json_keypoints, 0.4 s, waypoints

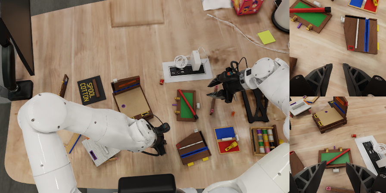R 456 -294 191, 14 63 -77, 98 -22 0, 37. L 289 -79 101, 15 -41 -90, -92 -39 2, 20. Camera 16 -1 1169, 40 -2 -91, -7 -100 -1
{"right": {"points": [439.2, -369.5, 282.5, 428.4, -288.1, 190.6, 483.6, -300.5, 190.5]}, "left": {"points": [270.9, -29.5, 208.2, 271.0, -87.0, 101.0, 307.7, -71.3, 100.0]}}

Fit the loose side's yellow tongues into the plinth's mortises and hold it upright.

{"right": {"points": [439.5, -369.3, 282.7, 428.6, -287.8, 190.8, 483.8, -300.2, 190.7]}, "left": {"points": [249.9, -122.3, 191.8, 246.7, -185.4, 87.9, 284.9, -175.0, 87.9]}}
